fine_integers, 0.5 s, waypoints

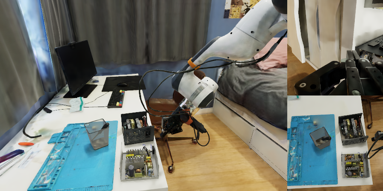R 562 97 31, 20 60 -78, 24 74 63, 1. Camera -1 456 535, 83 -38 -40, -43 -90 -2
56186,9672,3056,4496,28257,9970,56

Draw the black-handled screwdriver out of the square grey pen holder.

54578,9053,13462,5262,30643,2273,44
